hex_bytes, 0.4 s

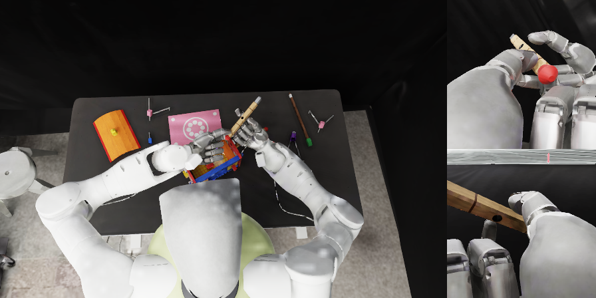R 78 897 423, -40 -92 -4, 73 -29 -61, 28, tips -42 -74 200, -38 -108 198, -20 -74 103, 1 -77 96, 20 -84 87. L 36 914 379, 88 -39 27, 40 92 1, 13, tips -41 82 195, -40 103 195, -20 74 102, 0 76 96, 18 82 86. Camera 1217, 1 94 33, 100 -1 0

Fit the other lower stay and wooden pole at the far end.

7ED7FA6C8800800800AE8800800800800800800800800800800800800800800800800800800800800800FFF800800800800800800800800800800800800800800800
